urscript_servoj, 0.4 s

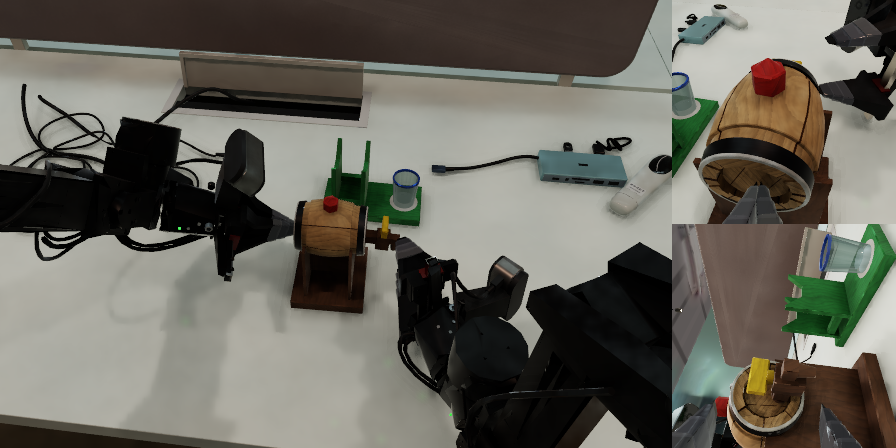R joints 33 117 30 90 9 84, 395 -83 98, 92 40 1, 5 -8 -100, 53. L joints -14 116 72 4 58 36, 430 53 99, 20 -92 -34, -98 -21 1, 0. Camera -37 -53 611, 68 7 -73, 11 -99 0
servoj([0.5804, 2.0483, 0.5236, 1.5684, 0.1490, 1.4722]) # right
rq_move(100) # right
servoj([-0.2441, 2.0271, 1.2559, 0.0686, 1.0057, 0.6331]) # left
rq_move(255) # left

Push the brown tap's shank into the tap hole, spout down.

servoj([0.4425, 2.0306, 0.5218, 1.5734, -0.1923, 1.2263]) # right
rq_move(101) # right
